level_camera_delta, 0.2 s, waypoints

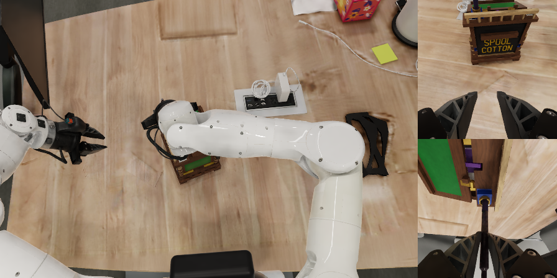R -132 904 493, -25 77 59, -93 -1 -37, 9. L -319 979 423, 62 76 17, 27 0 -96, 26. Camera 1169, -1 91 40, 100 1 0

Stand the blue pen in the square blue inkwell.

R500500500500500500491 L500500500
